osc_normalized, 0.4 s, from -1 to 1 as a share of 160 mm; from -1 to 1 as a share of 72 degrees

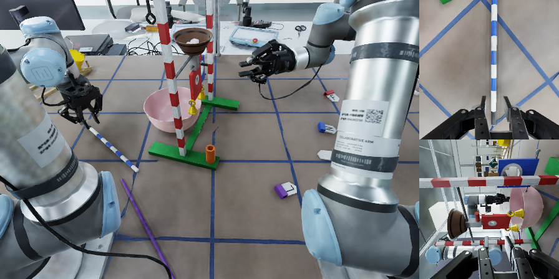R 532 -96 199, -32 95 0, -1 0 -100, 31. L 423 411 64, 0 0 -100, -76 65 0, 33. Camera -133 -7 579, 68 2 -73, 2 -100 -2

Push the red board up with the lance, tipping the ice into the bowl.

[0.000, 0.000, 0.000, 0.000, 0.000, 0.000, 0.27, 0.004, -0.002, -0.165, 0.000, 0.000, 0.000, 0.26]
